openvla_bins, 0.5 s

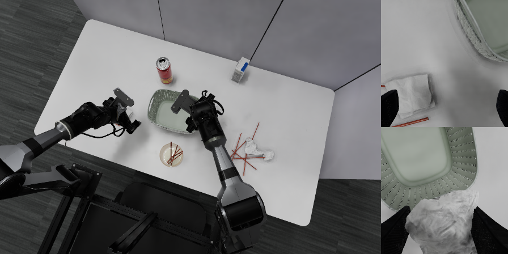R 31 -49 813, -2 -5 100, 55 -83 -3, 58. L -238 -46 868, 22 -6 97, 73 67 -12, 99. Camera 945, 0 -22 -98

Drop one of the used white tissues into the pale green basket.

88 115 148 130 110 143 44 98 112 152 92 99 115 254
